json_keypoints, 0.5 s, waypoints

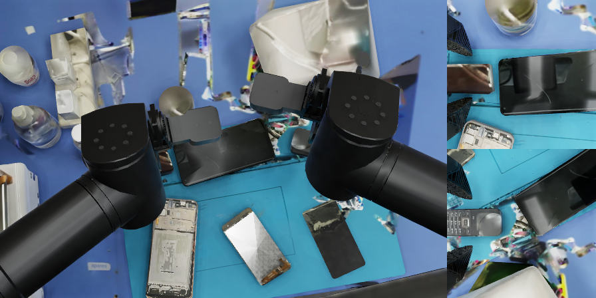R 333 -158 52, 0 1 -100, 91 -42 0, 66. L 351 131 12, 0 0 -100, -100 -4 0, 60. Camera 162 34 993, 19 -3 -98, -18 -98 0
{"right": {"points": [332.3, -159.1, 171.5, 294.0, -140.2, 51.5, 371.5, -176.5, 51.6]}, "left": {"points": [350.3, 131.0, 132.4, 311.2, 129.0, 12.2, 390.6, 132.2, 12.6]}}

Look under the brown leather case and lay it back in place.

{"right": {"points": [332.5, -159.1, 171.7, 294.7, -140.4, 51.6, 371.3, -176.2, 51.7]}, "left": {"points": [342.6, 134.5, 145.8, 320.2, 133.6, 25.6, 367.1, 135.3, 26.0]}}
